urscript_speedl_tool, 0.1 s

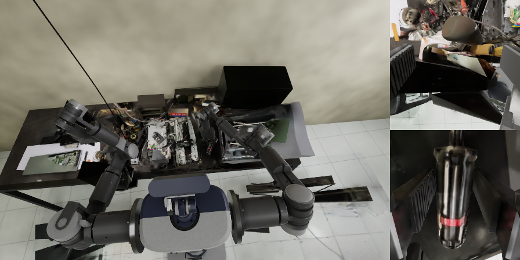R 78 1255 677, 17 98 -3, 95 -17 -26, 36. L -498 900 499, -4 96 29, 100 2 9, 74. Camera 1300, -2 84 54, 100 3 0

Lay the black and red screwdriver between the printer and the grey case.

speedl(in_tool([0.025, -0.017, 0.024, 0.08, -0.18, 0.61]), a=5) # right
rq_move(179) # right
speedl(in_tool([0.000, 0.000, 0.000, 0.00, 0.00, 0.00]), a=5) # left
rq_move(1) # left
